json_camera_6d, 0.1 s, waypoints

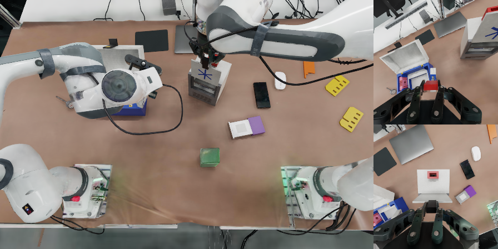R 75 -238 707, 3 31 95, 90 41 -16, 27. L -180 -139 744, -10 -17 98, 93 33 15, 36. Camera 933, -2 -31 -95
{"right": {"position": [0.075, -0.238, 0.707], "rotation": [0.438, -0.858, 0.269, 0.899, 0.408, -0.161], "gripper": 0.027}, "left": {"position": [-0.180, -0.139, 0.744], "rotation": [0.353, -0.928, -0.123, 0.930, 0.333, 0.154], "gripper": 0.036}}

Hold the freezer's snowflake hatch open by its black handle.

{"right": {"position": [0.075, -0.238, 0.708], "rotation": [0.434, -0.858, 0.274, 0.901, 0.404, -0.159], "gripper": 0.000}, "left": {"position": [-0.196, -0.167, 0.736], "rotation": [0.337, -0.935, -0.108, 0.938, 0.325, 0.118], "gripper": 0.000}}
